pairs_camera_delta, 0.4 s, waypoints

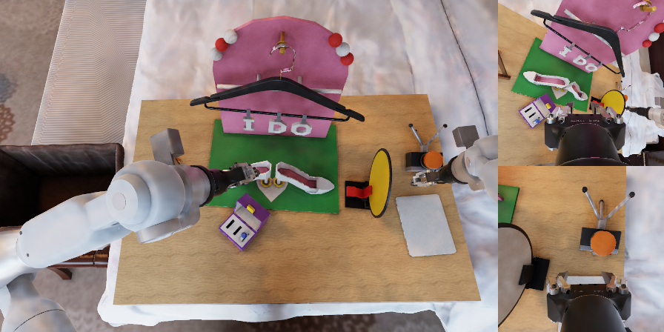R 497 48 991, 1 22 98, 100 -8 1, 74. L 1 20 727, 47 -7 88, 82 -34 -46, 39. Camera 1077, -2 -41 -91

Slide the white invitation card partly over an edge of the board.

R: position x=+0 y=+18 z=+34 rotation rx=+0.0 ry=+0.0 rz=+0.1 grip=+1 | L: position x=+0 y=+0 z=+0 grip=+1
